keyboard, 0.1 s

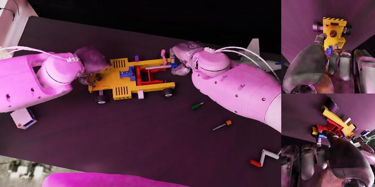R 117 700 326, -19 98 2, -6 1 -100, 14, tips -44 -85 196, -43 -107 195, -26 -78 97, -6 -81 91, 13 -87 80. L -151 697 289, -15 98 11, 53 -1 84, 47, tips -54 70 195, -54 128 195, -28 80 95, -8 83 91, 11 89 80. Camera 802, 0 95 30, 100 0 0

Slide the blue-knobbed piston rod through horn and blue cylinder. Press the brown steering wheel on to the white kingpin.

R> a2 f8 s1 k1 x14 L> d8 r3 i1 l2 x9 thumb 1 2 0 index 1 -2 0
